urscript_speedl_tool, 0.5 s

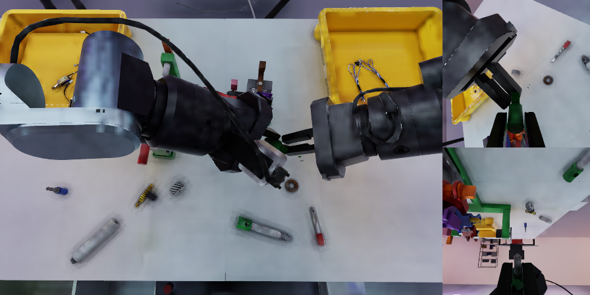R 112 390 121, -78 63 1, -1 0 -100, 7. L 77 378 124, 79 61 0, -44 56 -70, 16. Camera 602, 0 96 29, 100 0 0

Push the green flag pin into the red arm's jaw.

speedl(in_tool([0.000, 0.001, 0.000, 0.00, 0.00, 0.00]), a=5) # right
rq_move(130) # right
speedl(in_tool([0.002, 0.000, -0.001, 0.00, 0.00, -0.01]), a=5) # left
rq_move(255) # left
